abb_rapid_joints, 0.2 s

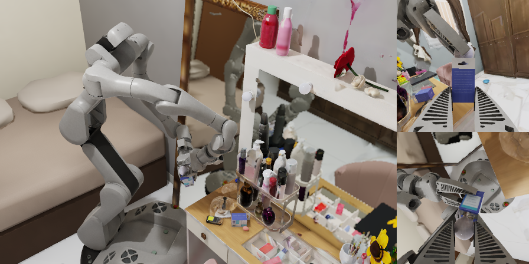R joints 40 5 -150 -47 111 -72 58, 315 -40 304, -62 19 -76, 40 -76 -51, 43. L joints 65 15 8 -57 8 -59 -46, 323 -9 225, 43 -89 -14, -89 -38 -27, 51. Camera 904 -1463 1579, -28 78 -56, 94 34 0
T_ROB_R: MoveAbsJ [40.1,4.8,-149.7,-46.8,110.9,-72.1,57.8], vmax, fine, tool0;
T_ROB_R: g_MoveTo 43.2;
T_ROB_L: MoveAbsJ [65.4,15.3,8.5,-56.6,7.7,-58.8,-46.2], vmax, fine, tool0;
T_ROB_L: g_MoveTo 51.2;

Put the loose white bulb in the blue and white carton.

T_ROB_R: MoveAbsJ [40.0,4.8,-149.7,-46.8,110.8,-72.0,57.8], vmax, fine, tool0;
T_ROB_R: g_MoveTo 38.9;
T_ROB_L: g_MoveTo 49.1;
